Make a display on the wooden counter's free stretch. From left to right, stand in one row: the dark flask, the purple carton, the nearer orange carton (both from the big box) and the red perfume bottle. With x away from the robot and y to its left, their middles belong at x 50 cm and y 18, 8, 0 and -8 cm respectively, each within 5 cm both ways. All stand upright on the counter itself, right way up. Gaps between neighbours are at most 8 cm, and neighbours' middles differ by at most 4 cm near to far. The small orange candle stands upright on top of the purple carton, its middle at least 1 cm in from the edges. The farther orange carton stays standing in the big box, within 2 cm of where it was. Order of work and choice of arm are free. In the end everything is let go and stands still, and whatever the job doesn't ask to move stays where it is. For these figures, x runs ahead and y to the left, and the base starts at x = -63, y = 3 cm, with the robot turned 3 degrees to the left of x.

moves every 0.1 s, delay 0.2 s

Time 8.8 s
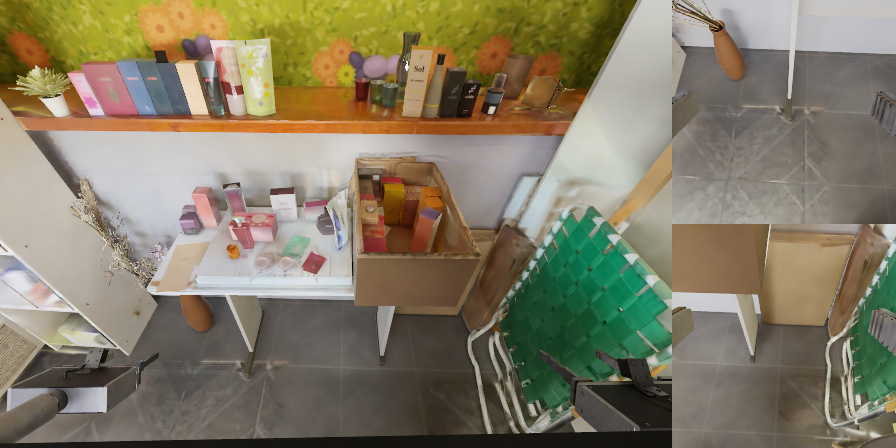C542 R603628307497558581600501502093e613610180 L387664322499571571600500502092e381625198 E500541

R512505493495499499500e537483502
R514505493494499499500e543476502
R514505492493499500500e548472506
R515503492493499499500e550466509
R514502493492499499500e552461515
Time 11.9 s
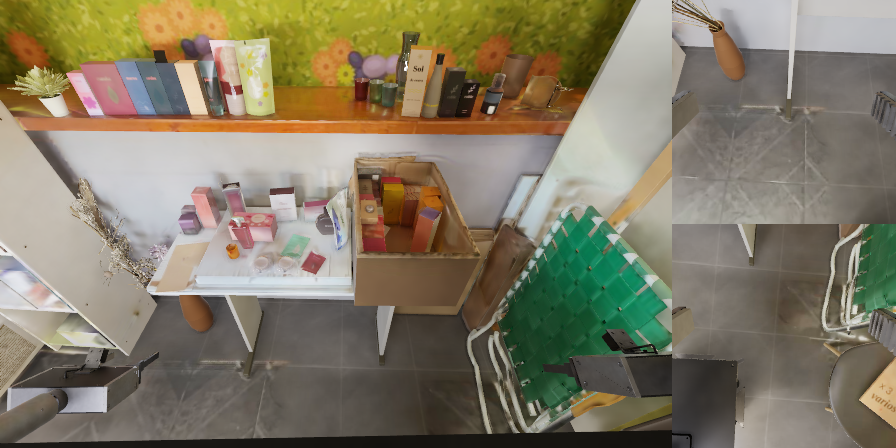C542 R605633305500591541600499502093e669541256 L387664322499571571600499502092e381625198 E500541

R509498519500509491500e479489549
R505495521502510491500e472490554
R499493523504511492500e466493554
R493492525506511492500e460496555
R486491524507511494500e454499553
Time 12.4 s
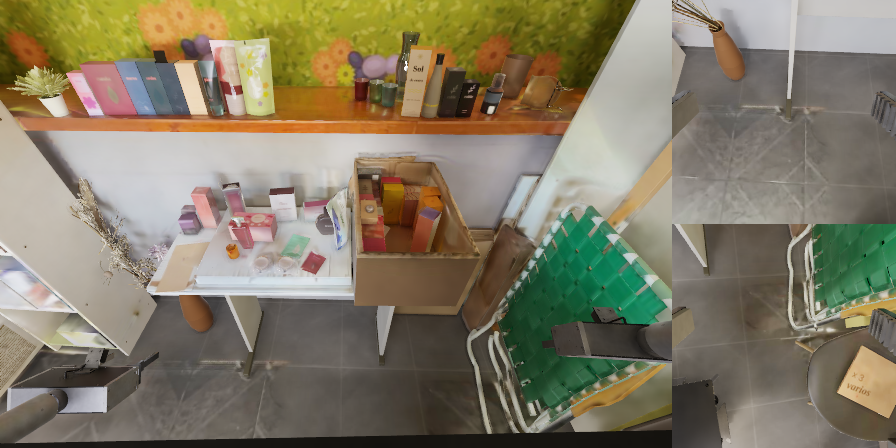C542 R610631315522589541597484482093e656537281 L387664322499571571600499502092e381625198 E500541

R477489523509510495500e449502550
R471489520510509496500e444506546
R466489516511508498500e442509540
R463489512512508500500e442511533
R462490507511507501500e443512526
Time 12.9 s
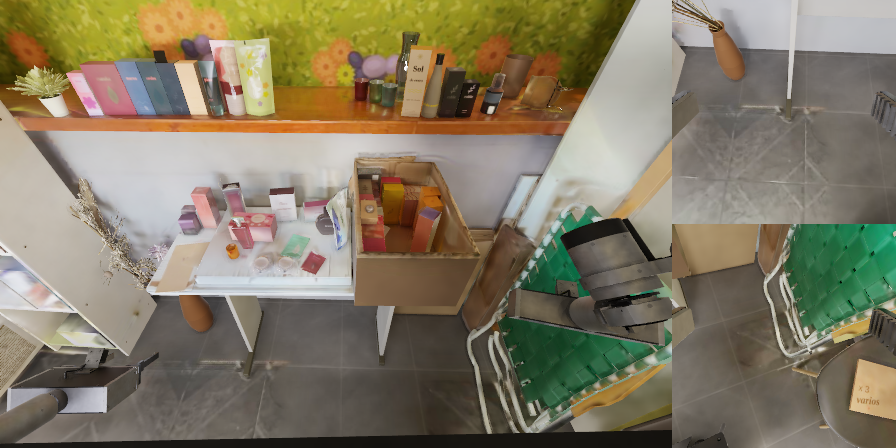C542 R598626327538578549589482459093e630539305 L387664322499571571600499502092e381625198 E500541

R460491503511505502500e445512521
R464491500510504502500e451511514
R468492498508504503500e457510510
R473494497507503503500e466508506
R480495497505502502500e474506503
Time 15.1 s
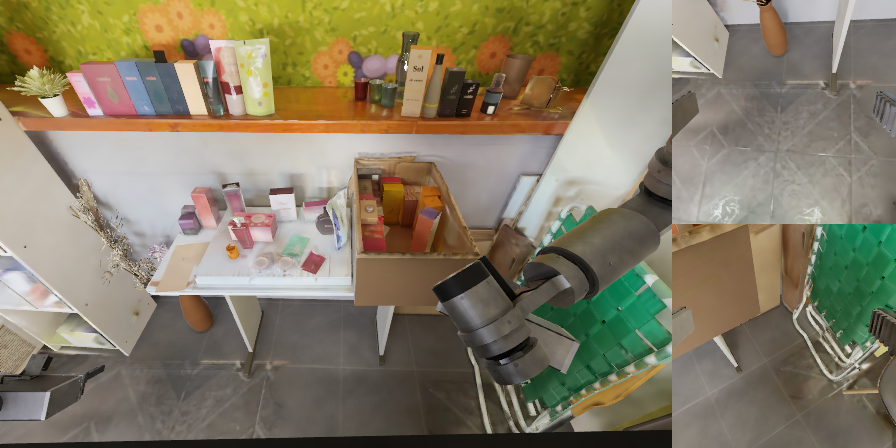C542 R573619327541566562584499445093e595546316 L360660314485578561599515504092e349601200 E500541

L500481516498505504500e468453540
L511483518498506503500e475457544
L520487518498506501500e482464546
L525490517498506500500e488470544
L527494514498506499500e493476541
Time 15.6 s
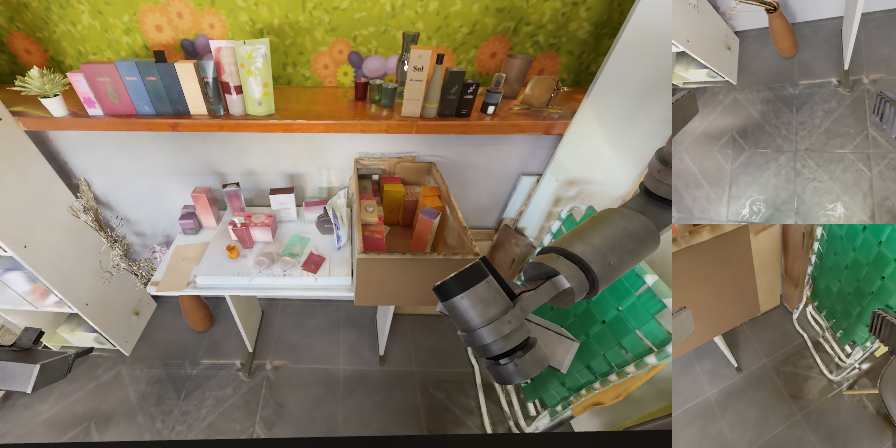C542 R573619327541566562584499445093e595546316 L358651321484579559598522497092e332577218 E500541

L526496511498505499500e497482534
L521499507498504499500e499489526
L512499505e500494514
L505500501e500498504
hold
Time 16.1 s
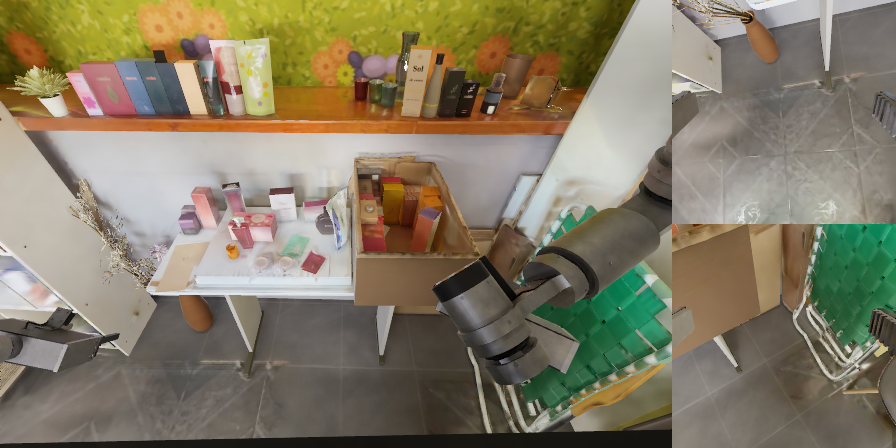C542 R573619327541566562584499445093e595546316 L370648328490581557597520488092e328567235 E500541

hold
hold
hold
L498500499e500500500
L494502499500500504500e500497506
L489505498498499509500e501494518
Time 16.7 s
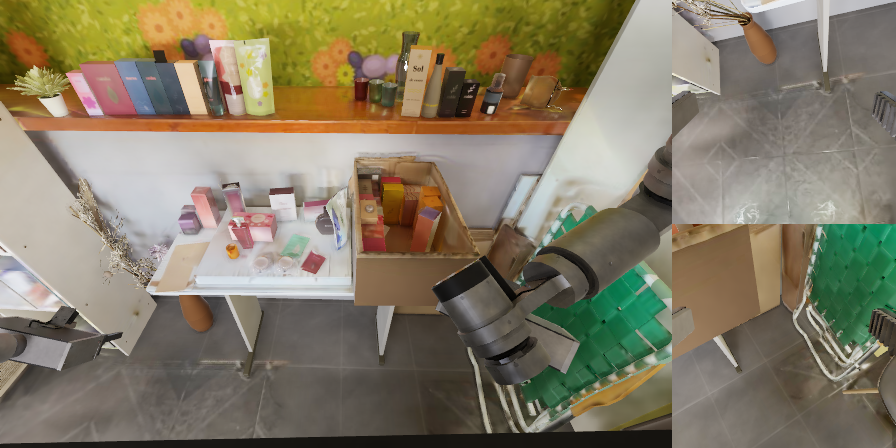C542 R573619327541566562584499445093e595546316 L370648328490581558597520488092e328566238 E500541

L487505499498499512500e503493528
L488503502500500514500e505494534
L493500507502500515500e509498541
L503498510504501515500e514505547
L518501510506502512500e520514549
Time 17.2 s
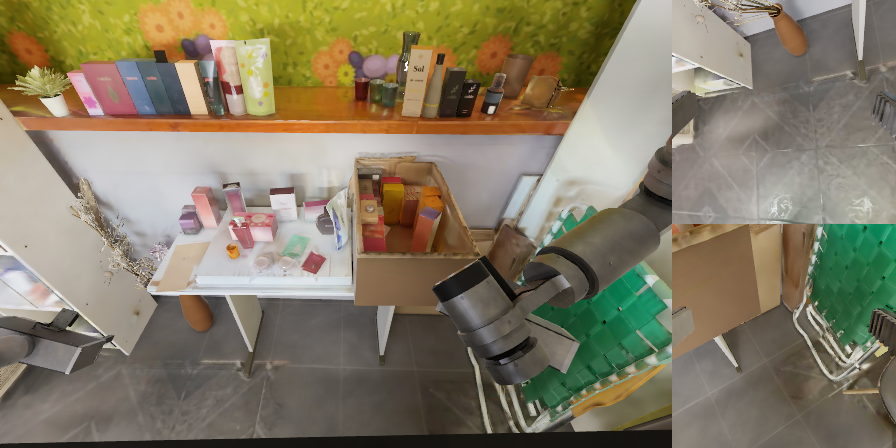C542 R573619327541566562584499445093e595546316 L364649329474578557592538490092e330564249 E500541

L532500511509503508500e525524549
L546500508511503503500e531533546
L557501502513502498500e537543541
L565501494513500492500e542551532
L567501486513498487500e546556522
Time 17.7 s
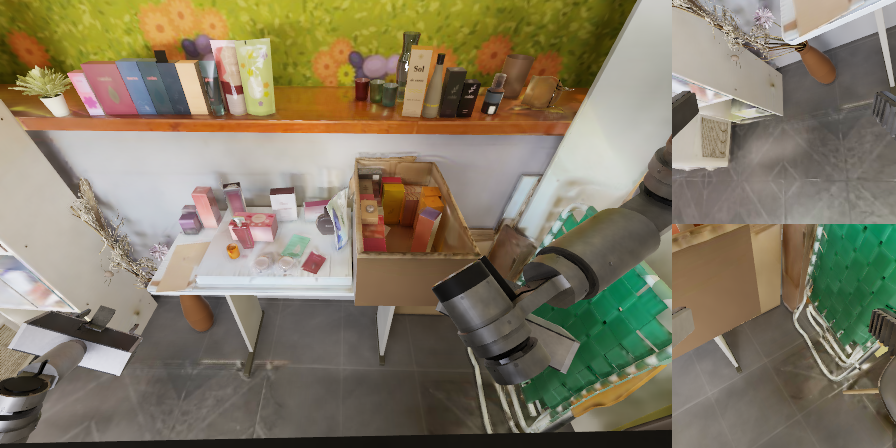C542 R573619327541566562584499445093e595546316 L382647335465561571585553497092e344578274 E500541

L564500479512495483500e548558511
L557498472509492481500e549556501
L548498468507490480500e547552492
L538498467505489481500e544546486
L529498468503489483500e539538483
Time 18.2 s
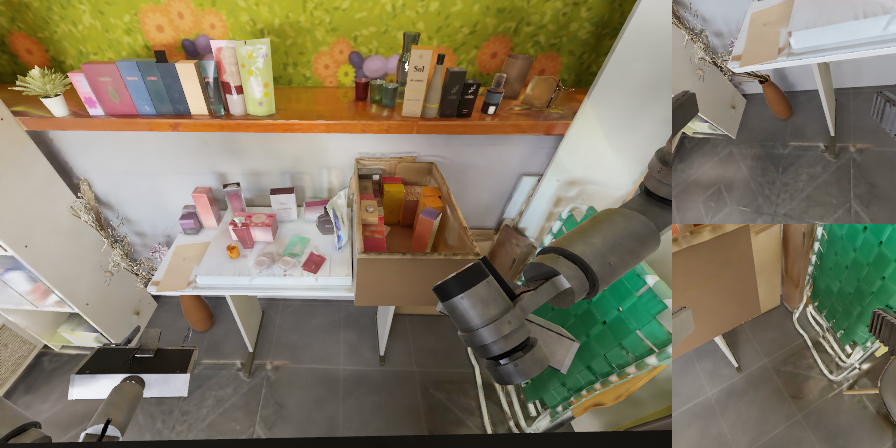C542 R573619327541566562584499445093e595546316 L410646326472554580595527515092e365603282 E500541

L520499472502489486500e533529483
L513499479501491489500e524521486
L507499487500495494500e514511491
L503500495e506504497
hold
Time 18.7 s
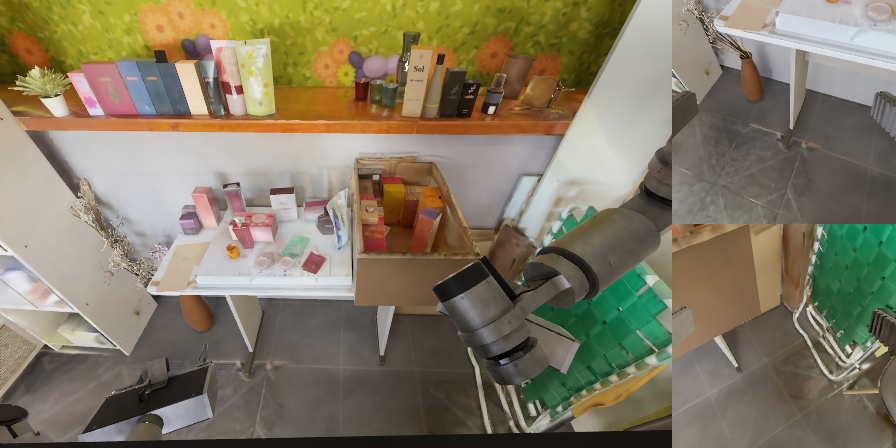C542 R573619327541566562584499445093e595546316 L422645313472556578594501534092e382619275 E500541

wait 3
B505501498
B510502497
B515502497
B518503498
B518504497
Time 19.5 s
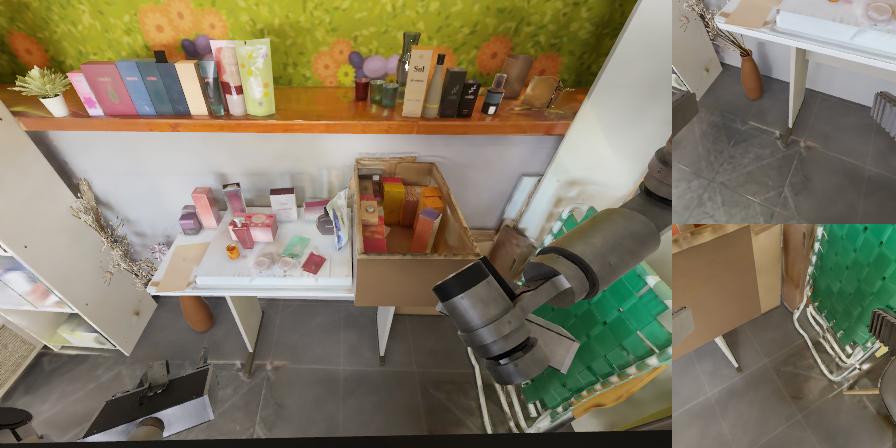C542 R573619328541566562584499445093e595546317 L423645314472556578594501534092e383620276 E500541

B518504497
B518504497
B518504497
B518504497
B518504497
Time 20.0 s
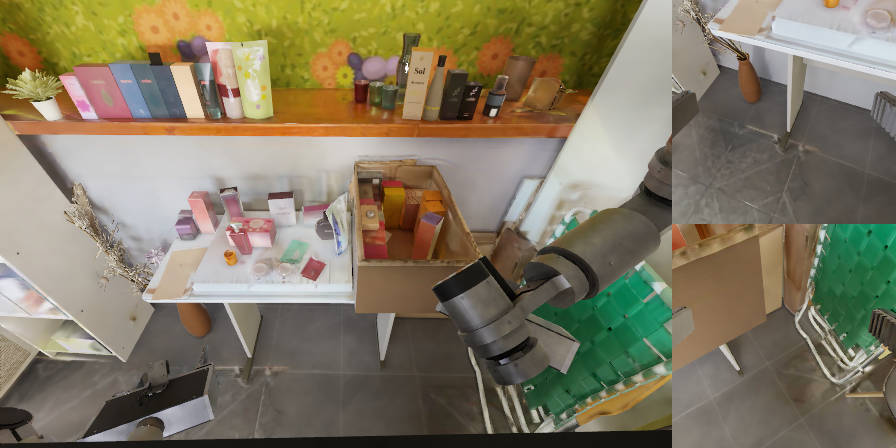C542 R574619328541566563584499445093e596546317 L424645313471556578594500534092e384620275 E500541

B518504497
B519504497
B519504497
B519504497
B518504497
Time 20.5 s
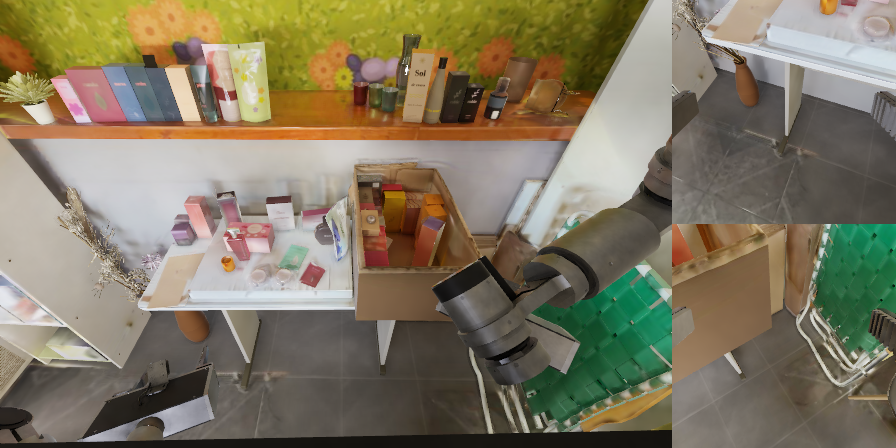C542 R571622326541566563584499446093e593549315 L421647309471556577594500535092e382623271 E500541

B518504497
B518504497
B518504497
B518504497
B518504497
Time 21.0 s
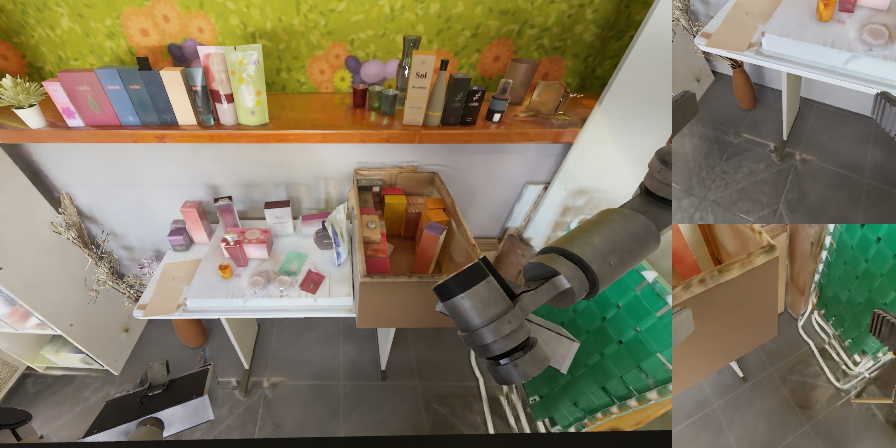C542 R574619330541566563584499446093e596546319 L424645315471556577594500535092e385620276 E500541

B518504497
B519504497
B519504497
B519504497
B518504497
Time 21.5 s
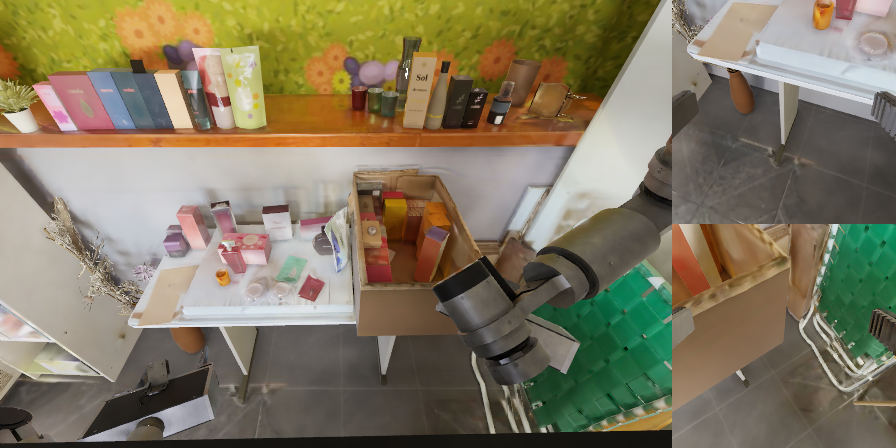C541 R572617327541566562584499445093e593544316 L421643313472556578594500534092e382618275 E500541

B518504497
B518504497
B518504497
B518504497
B518504497
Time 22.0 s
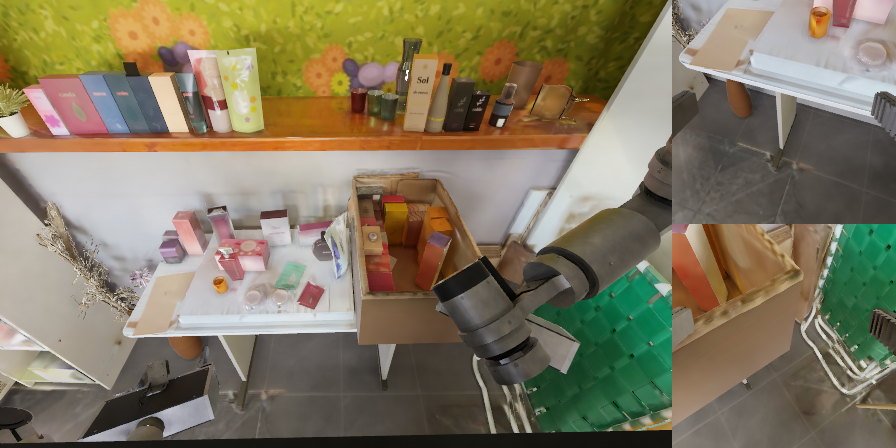C542 R570619325542566562583499444093e592546314 L420645313473556578594500533092e380620275 E500541

B518504497
B518504497
B518504497
B518504497
B518504497
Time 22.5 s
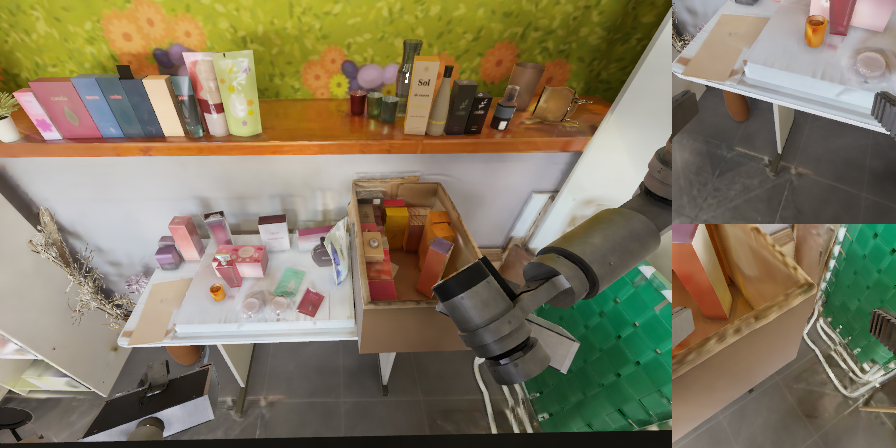C542 R572620327541566562584499445093e594547316 L422646313471556578594500534092e383621275 E500541

B518504497
B518504497
B519504497
B519504497
B519504497
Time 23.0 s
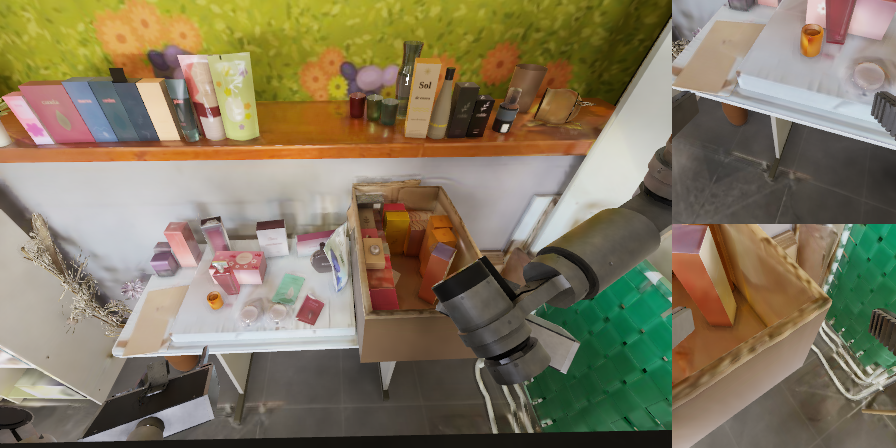C541 R574617326542566562583499444093e595544314 L423643313472556578594500533092e383618276 E500541

B518504497
B518504497
B518504497
B518504497
B518504497
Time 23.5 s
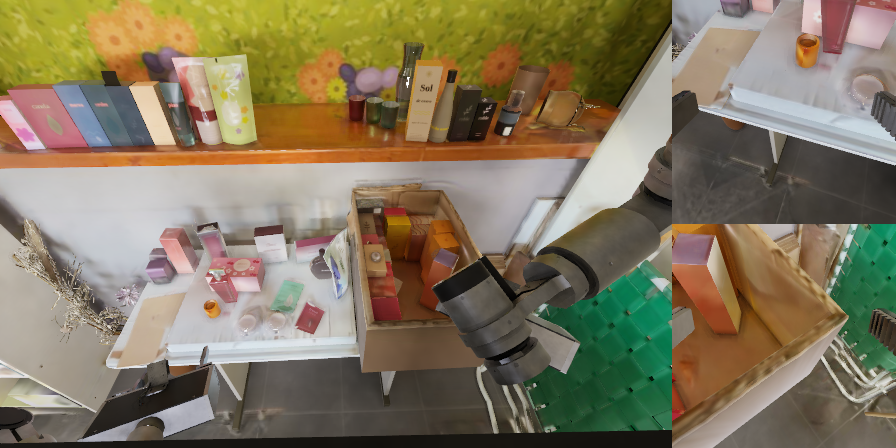C541 R572618327542566562583499445093e594546316 L422644313472556578594500534092e383619275 E500541

B518504497
B518504497
B518504497
B519504497
B519504497
